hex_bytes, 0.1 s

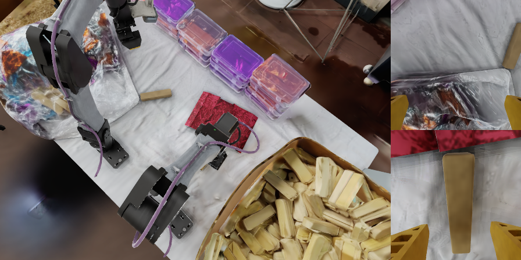R 42 854 141, -1 100 -1, 82 0 -57, 59. L -211 693 523, 4 100 2, 30 1 -95, 93. Camera 893, 0 96 26, 100 0 0

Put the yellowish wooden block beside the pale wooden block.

7FE8008198008008005A9800800800800800800000
